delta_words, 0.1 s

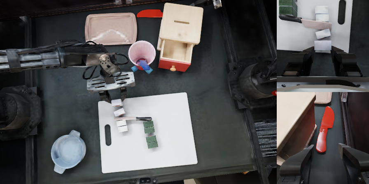R 196 640 504, -85 50 -15, -21 -7 97, 47. L -89 635 95, 8 91 -41, -99 1 -17, 35. Camera 714, -1 98 19, 100 1 0

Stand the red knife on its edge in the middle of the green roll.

R left 8 down 16 near 7 tipnear 3 ccw 1 open 1 L right 0 tipaway 0 close 35
